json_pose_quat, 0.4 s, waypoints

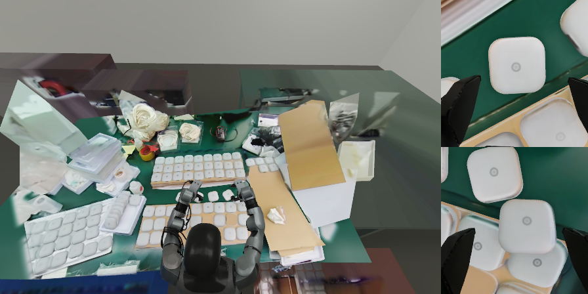R 384 -134 68, 28 23 -93, 37 -92 -12, 74. L 388 120 46, 36 -19 -91, -43 -90 2, 77. Camera -48 -43 1029, 65 3 -76, 5 -100 1
{"right": {"position": [0.384, -0.134, 0.068], "rotation": [0.090, -0.967, -0.176, -0.161], "gripper": 0.074}, "left": {"position": [0.388, 0.120, 0.046], "rotation": [0.056, 0.955, -0.212, 0.199], "gripper": 0.077}}

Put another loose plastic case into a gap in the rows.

{"right": {"position": [0.390, -0.138, 0.021], "rotation": [0.074, -0.971, -0.165, -0.158], "gripper": 0.075}, "left": {"position": [0.401, 0.120, 0.007], "rotation": [0.040, 0.962, -0.173, 0.207]}}
